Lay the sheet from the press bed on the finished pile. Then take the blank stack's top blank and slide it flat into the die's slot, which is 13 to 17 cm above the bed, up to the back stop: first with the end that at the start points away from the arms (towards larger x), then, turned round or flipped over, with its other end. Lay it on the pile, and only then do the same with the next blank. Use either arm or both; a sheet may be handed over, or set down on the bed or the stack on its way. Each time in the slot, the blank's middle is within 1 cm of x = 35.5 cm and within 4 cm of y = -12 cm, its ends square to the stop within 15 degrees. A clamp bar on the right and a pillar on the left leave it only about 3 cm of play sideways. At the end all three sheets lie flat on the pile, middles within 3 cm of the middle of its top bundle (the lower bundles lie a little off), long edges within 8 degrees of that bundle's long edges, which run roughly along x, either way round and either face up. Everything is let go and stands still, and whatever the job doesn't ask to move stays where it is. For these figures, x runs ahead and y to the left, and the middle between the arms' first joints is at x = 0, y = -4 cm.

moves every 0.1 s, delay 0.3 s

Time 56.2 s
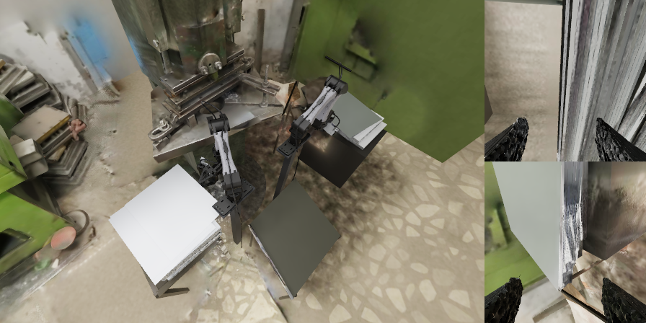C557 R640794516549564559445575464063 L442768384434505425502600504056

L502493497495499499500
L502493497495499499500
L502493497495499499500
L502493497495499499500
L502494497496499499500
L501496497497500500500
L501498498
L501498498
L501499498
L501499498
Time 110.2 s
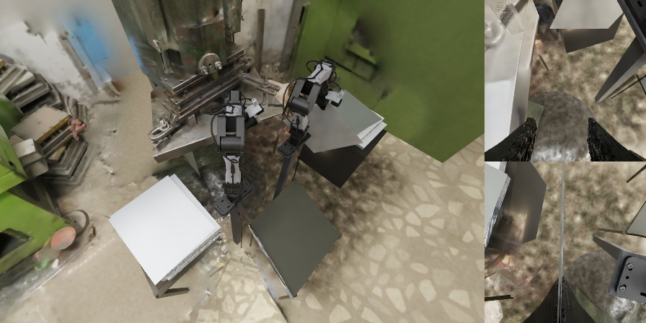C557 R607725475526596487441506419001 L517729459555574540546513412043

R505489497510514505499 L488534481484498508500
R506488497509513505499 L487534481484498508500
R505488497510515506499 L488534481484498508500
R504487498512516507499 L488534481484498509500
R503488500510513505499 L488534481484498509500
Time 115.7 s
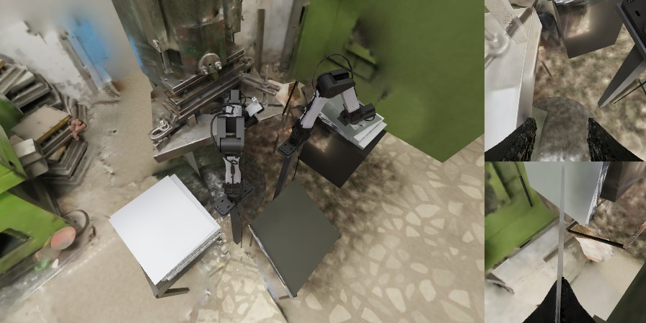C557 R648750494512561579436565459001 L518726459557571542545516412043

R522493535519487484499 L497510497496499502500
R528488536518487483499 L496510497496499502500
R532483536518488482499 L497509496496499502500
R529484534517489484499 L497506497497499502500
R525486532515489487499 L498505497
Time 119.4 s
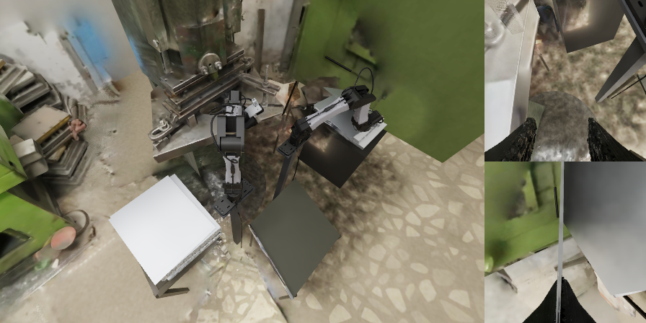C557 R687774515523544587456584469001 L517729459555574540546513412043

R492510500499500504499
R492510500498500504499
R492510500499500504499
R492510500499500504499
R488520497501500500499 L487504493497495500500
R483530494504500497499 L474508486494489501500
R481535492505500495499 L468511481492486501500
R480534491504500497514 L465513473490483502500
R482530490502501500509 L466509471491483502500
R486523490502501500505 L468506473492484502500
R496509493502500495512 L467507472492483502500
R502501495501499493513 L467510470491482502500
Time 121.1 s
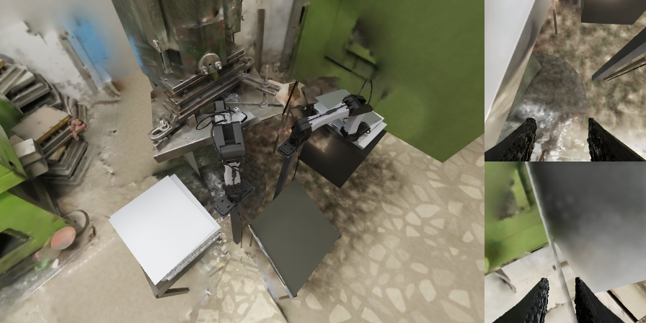C557 R677794513522543588453583472026 L494738447537584540573501432053

R506510496494499502510 L471512466491482502506
R505510496495499502505 L474511467491483502500
R504510496495499502500 L474512466491482502500
R503509496495498502500 L474512464491482502500
R503508497495498501500 L476511465491483502500
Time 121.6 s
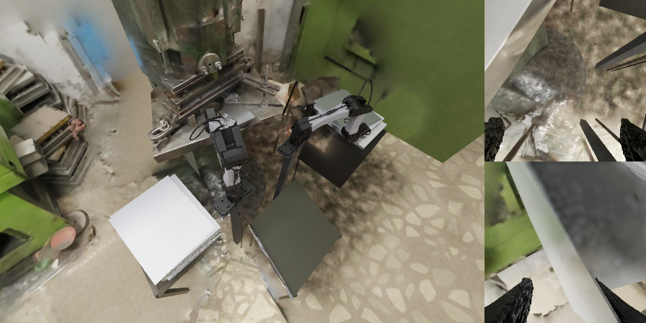C557 R678799512520548586447578468047 L481742438526589538586496450093

R497503494497498499500 L476511464491483503500
R491499490498498498500 L476512462491482503500
R489498489499498497500 L479511464491483502500
R484496487500498497500 L478511463491482503500
R481494485500498497500 L478511462491482503500
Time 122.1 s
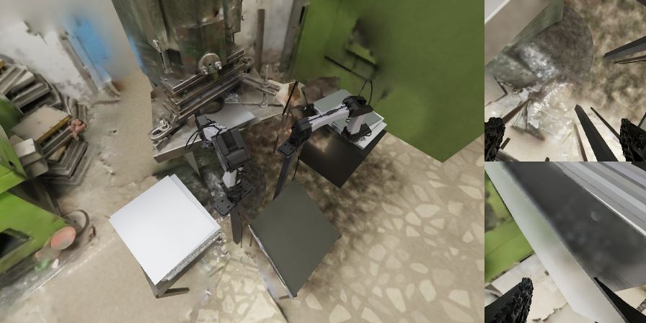C557 R677803511516554583442573464047 L469747428515593534595495470093

R481494484499498498500 L482511463491483503500
R480492482499498497500 L481511461491483503500
R486482482501498494500 L481510460490482503500
R491478484501498492500 L483509462491483503500
R493473484502498490516 L484509461491483503500
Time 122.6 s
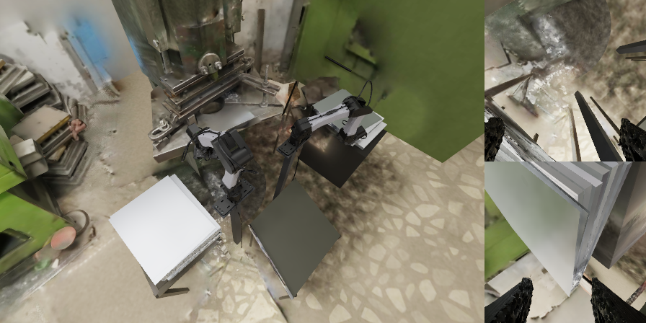C557 R669806508514555582439570463047 L458751417506596527600496493093

R492470484502497489516 L484510458490482503500
R492471486503497489509 L486509461491483503500
R492472486503497490500 L486509460490483503500
R491472486502497490500 L486509458490482503500
R492473487502497491500 L488509462491483503500
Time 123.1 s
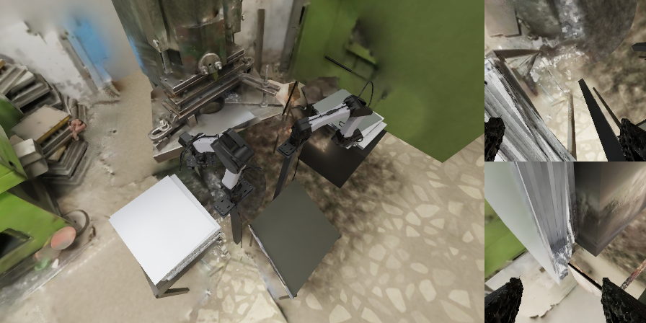C557 R660805502513557581437568462063 L448754404497598517599500516093

R494473488502497490500 L489510459490482502500
R495473489502497490500 L488510458489482503500
R494475490502497491500 L490510461490483502500
R496475491502497491500 L490510460490483502500
R499475492502497491500 L490510462491484503500
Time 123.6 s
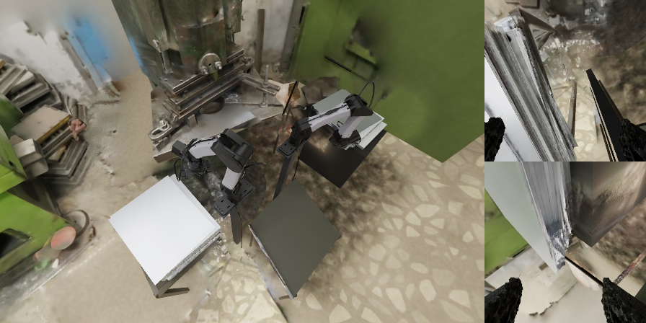C557 R655801498513556582438569462063 L440756391491599507593506537093

R499476493502498492500 L490509462491484503500
R501478494502498492500 L495507473493489503500
R501481496502498492500 L497506477493490502500
R502483496502498493500 L498506479494491502500
R503484497502498493500 L498506477494490502500
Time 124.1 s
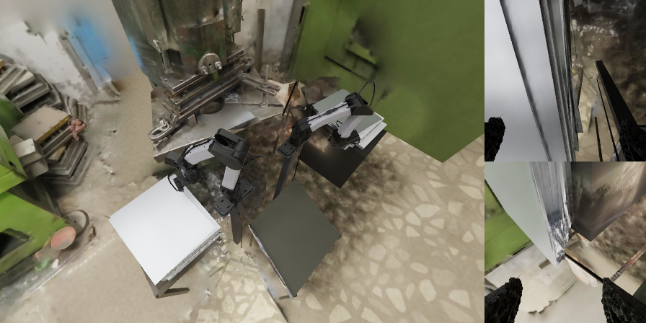C557 R652798496514556582439570462063 L434759378489599495583512554093

R503484497502498493500 L498506479495491502500
R504484497502498493500 L499505482495493502500
R503484497502498493500 L500505484495494501500
R503484497502498493500 L501505485495494501500
R503484496502498493500 L501505485496493501500
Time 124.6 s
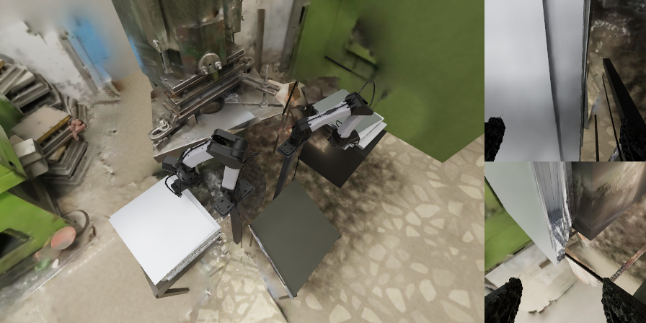C557 R652798495514556582439570463063 L432759372487599490577516561093

R503484496502498493500 L500504486496493501500
R503484496502498493500 L501504488496495501500
R503484497502498493500 L502503491497497501500
R503485497502498493500 L502502493497497501500
R503485497502498493500 L502502494498497501500
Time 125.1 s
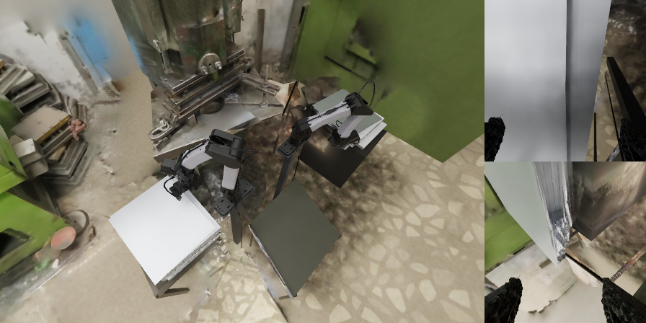C557 R652797495514556582440571463063 L431760368488598486574518565093

R502485497502498494500 L503502494498498501500
R502485497502498494500 L503502494498498501500
R502485496501498494500 L503502495498498501500
R502485496501498494500 L503502495498498501500
R502485496501498494500 L503502495498498501500
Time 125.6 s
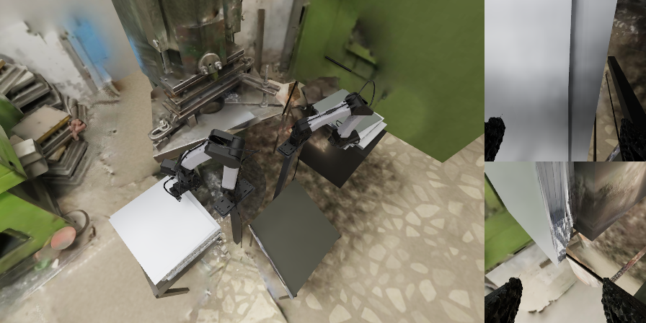C557 R652797496515555582440571463063 L430760368487598486573519566093

R502485496501498494500 L503502495498498501500
R502485496501498494500 L503502495498498501500
R502488497501498495500 L503502495
R500493499501498497500 L503501496
R497499500 L500500498
R496501500 L500499498
R496501500
R496501500
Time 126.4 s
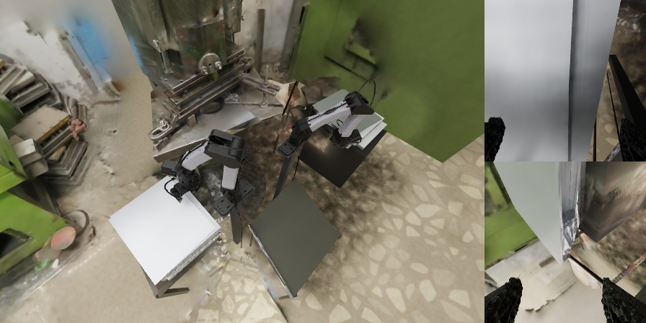C557 R653793495517554583445575463063 L431761367488598484572520566093

R496501500
R496501499
R496501500
R497501500
R498501500 L499498500
R498501499 L499498501
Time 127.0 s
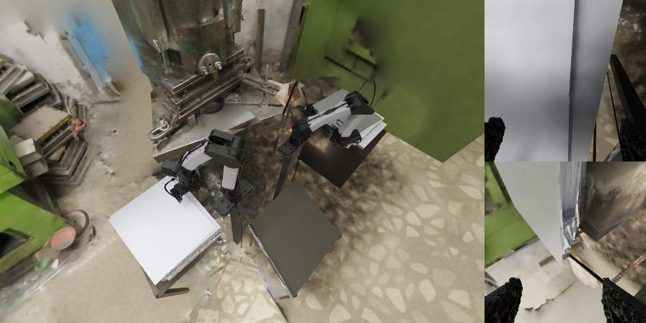C557 R653793495516553583446575463063 L431762366488598484572520566093

R498501500
R498501500
R498501500
R498501500
R498501500
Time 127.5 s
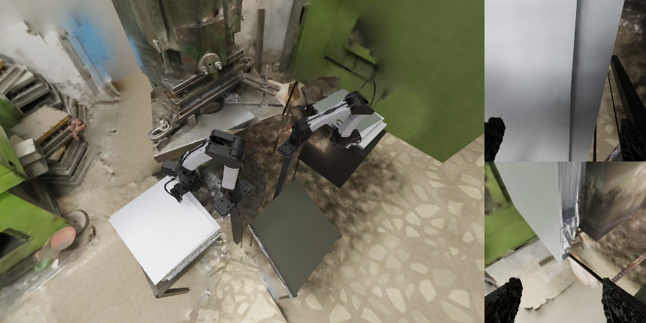C557 R653793495516553583446575463063 L431761366487598484572521567093

R498501500
R498501500
R498501500 L500511500
R498501499 L500522500
R498501499 L500527500
L499527501
L497523502
L496522503
L503523505
L510523507
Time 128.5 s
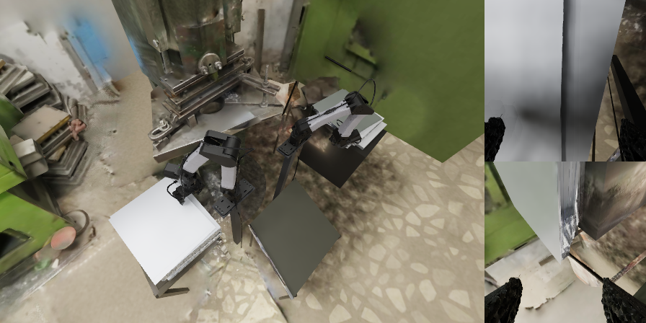C557 R653793495516553583445575462063 L432768366487598484572520567093

L519524511
L528526515502501495500
L533524521504501493500
L538522525507501489500
L543521528508501487500
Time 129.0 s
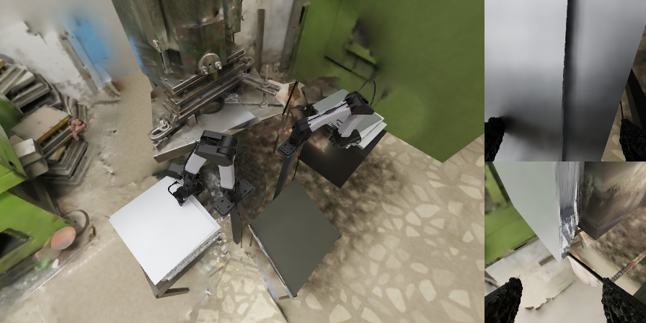C557 R652794495516553583445574462063 L430772366478595478568531566093

L547520528509501485500
L550520528509501484500
L552520527510501483500
L554519526509501482500
L557519524509500480500
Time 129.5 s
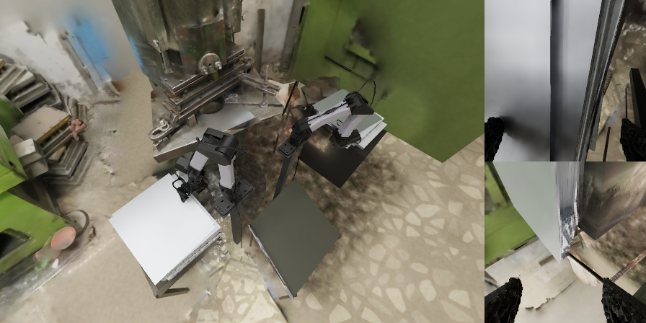C557 R652794495516553583445575462063 L432772371471592474566538565094

L558519523508500479500
L559519521508499479500
L559519519507499479500
L559519518507499478500
L559519517506499478500
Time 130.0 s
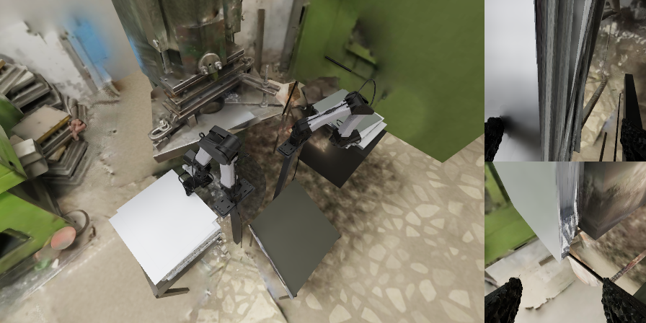C557 R652794495516553583445575462063 L437772379468592477565539564094

L559519517506498477500
L553511511501498483500
L545503505495497488500
L536494499489496494500
L524487494485494500500
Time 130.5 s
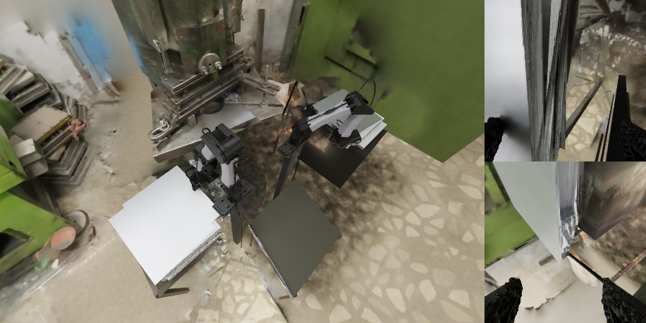C557 R652794495516553583445575462063 L445773386466592479567539563094

L513485490482494507500
L503485486478495513500
L497490483476496516500
L493495483476496519500
L490497484476497520500
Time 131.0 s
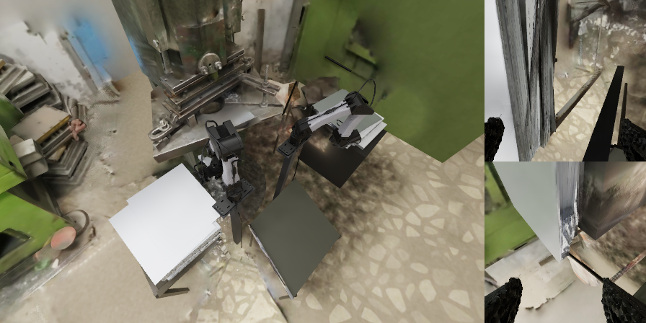C557 R652794495516553583445575462063 L454770391466590472566544560094

L489497487477498521500
L487494488478499521493
L486492488477500522493
L486488486476501522486
L486485485475502521490
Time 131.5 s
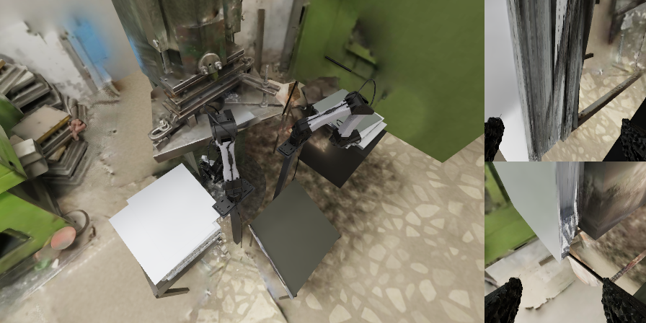C557 R652794495516553583445575462063 L452772388451572451553570549092

L487482485475502520485
L488480485474502520489
L491480487478503515494
L492478488477503515491
L492476488475503515492
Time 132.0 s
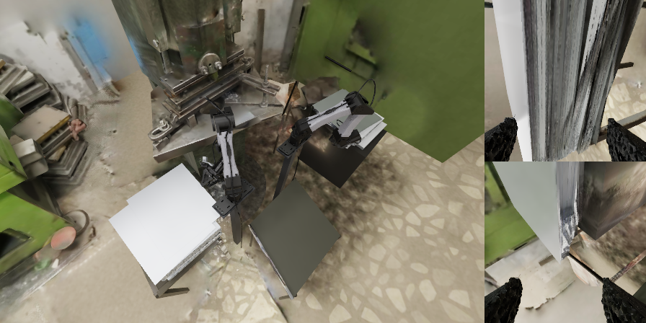C557 R652794495516553583445575462063 L448773386438547437532588535070

L492479490472503517493
L493479489470503518500
L495477491475503513500
L497476493481502507500
L498476496485502503500
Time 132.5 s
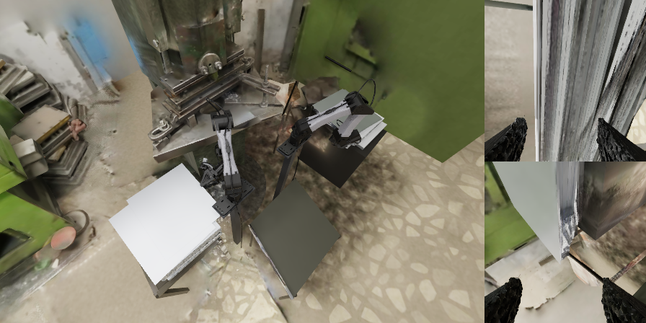C557 R652794495516553583445575462063 L444772383431522431512597519057

L499481497486501500500
L500484497486501499500
L500485497486501498500
L500486497486501498500
L500486496486500498500
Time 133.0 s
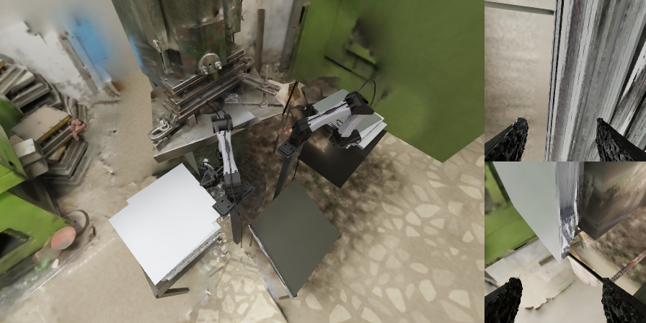C557 R652794495516553583445575462063 L443770383429510431502599512056

L500486496486500498500
L501487496486500498500
L501487497486501498500
L501487497486500497500
L500487496486500497500
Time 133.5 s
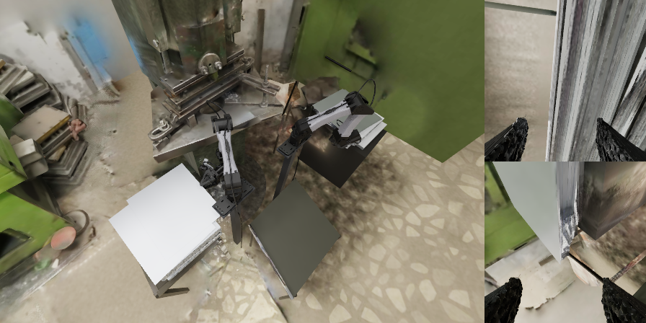C557 R652794495516553583445575462063 L443770383428509431501599512056

L500487496486500497500
L500487496486500497500
L501487496486500497500
L501487497486500497500
L501487497486501497500
L500487496486500497500
L496488492486501497500
L491489488486501497500
L488490484486502497500
L487491480486502497500
L487493480487503497500
L487496482489504497500
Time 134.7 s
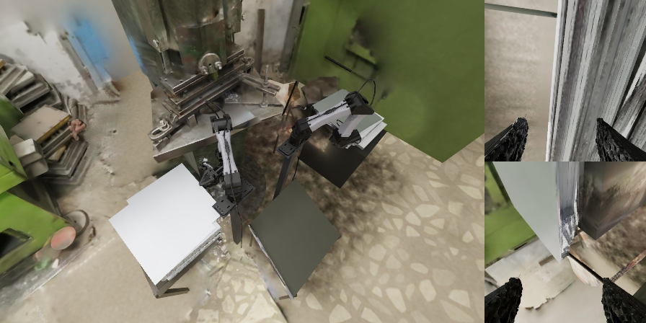C557 R652794495516553583445575462064 L442769382428509431501599511056

L491497486489504497460
L496497490490503497460
L499498493490503497463
L501497493490502497482
L502498493491501497500
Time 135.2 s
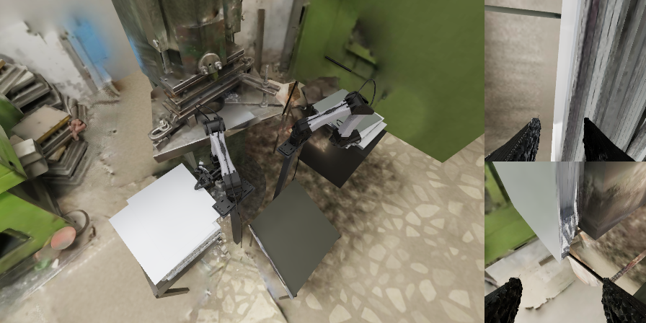C557 R652794495516553583445575462064 L437768377427506432501600509027

L502501495495500499500
L502501495496500499500
L502501495496500500500
L494497500497500499499
L487494505498500498499
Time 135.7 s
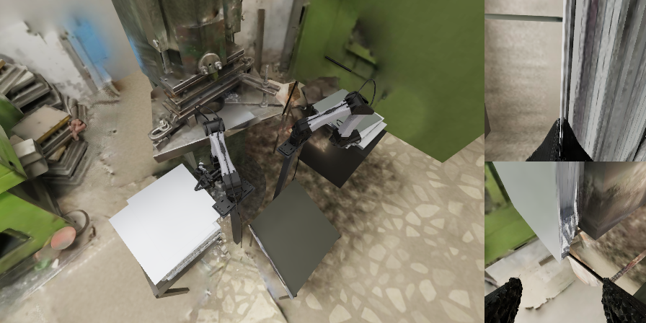C557 R652794495516553583445575462064 L436768377426504433503600503002

L474490508499500497499
L463487512501500496499
L468487512500501497499
L464489514499502497499
L460492515499503497499
L465493515499504498499
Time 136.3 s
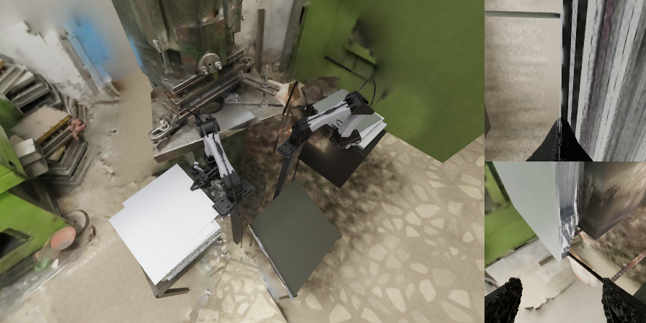C557 R652794495516553583445575462064 L430766376429507429506600504001

L465490515499504497499
L468489515499503497499
L473481513502503495499
L478474511504503493499
L486465509507503490499
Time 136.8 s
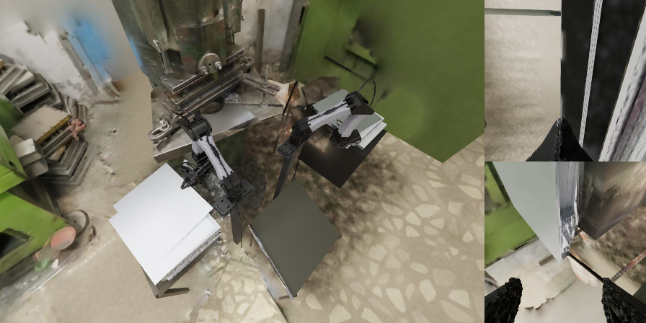C557 R652794495516553583445575462064 L419763377432511427509599507001

L491461510509503487499
L495457510511503485499
L499453509513503483499
L503451507514503482499
L507449505515502480499
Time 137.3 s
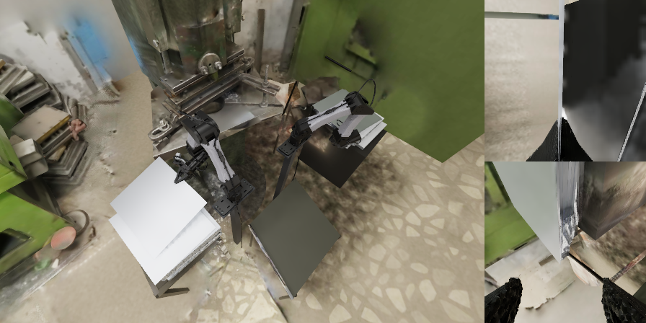C557 R652794495516553583445575462064 L415751379434527430520596518001

L508448505516501479499
L509448507517501479499
L508465505511501484499
L507481502506501489499
L504494501501500494499
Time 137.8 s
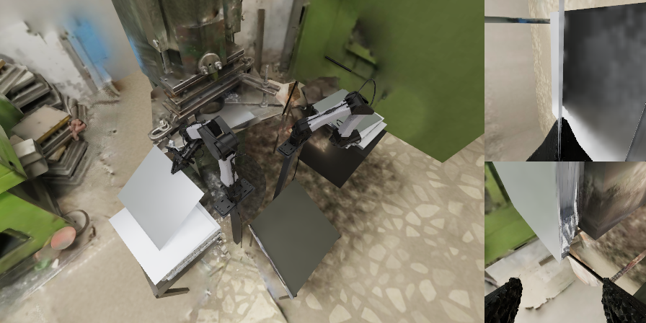C557 R652794495516553583445575462064 L416731382441554440539584537001

L502497500500500495499
L502497500500500495499
L502497500500500495499
L502497500500500495499
L502497500500500495499
L502498500500500496499
L502500500499501497499
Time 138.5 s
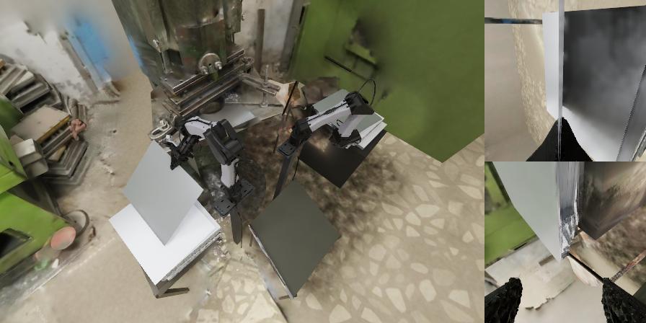C557 R652794495516553583445575462064 L417725383445563445546578543001

L502501500
L502501500
L502501500
L502501500
L502501500
L502501500
L502501500
L502501500
L505480502505501499499
L508459504510502501499
L510440504515502505499
L508428502517501511499
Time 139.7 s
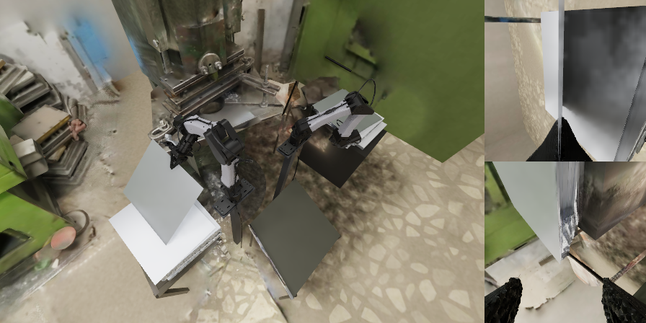C557 R652794495516553583445575462064 L417724384447565446547576545001

L504422503520500518499
L500419503521499522499
L502424502522498521499
L504429502524496520499
L506437503525496517499
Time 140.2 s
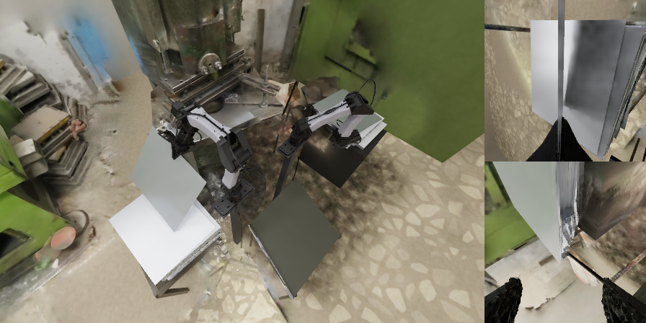C557 R652794495516553583445575462064 L424706387449578464553561559001

L506441507528496516499
L507444509530496515499
L507444512532496515499
L507447514534496514499
L507449517536496513499
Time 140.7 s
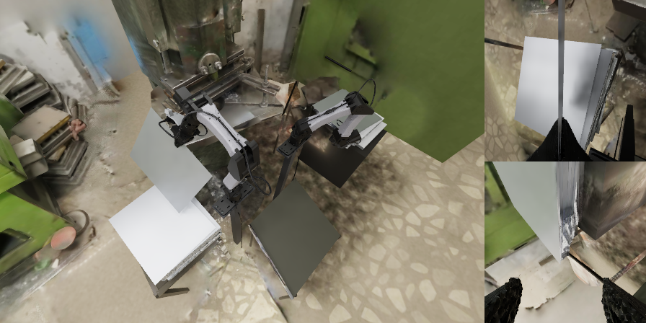C557 R652794495516553583445575462064 L432687389446583487552545573001

L509454520537496511499
L510457522538497509499
L511460525539497507499
L512462527540497505499
L515465528540497503499
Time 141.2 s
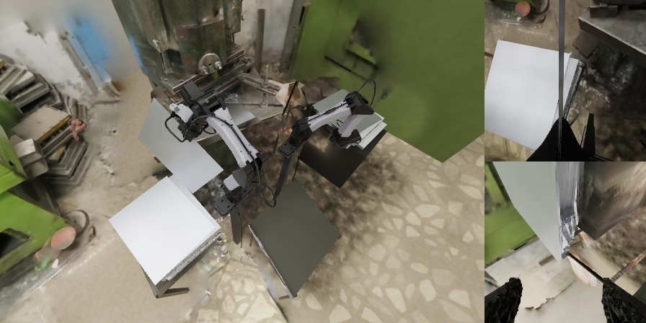C557 R652794495516553583445575462064 L442677392449585512554520582001

L517468530540498500499
L519473531539499497499
L521478531537500494499
L522481533535501491499
L523480534535502490499
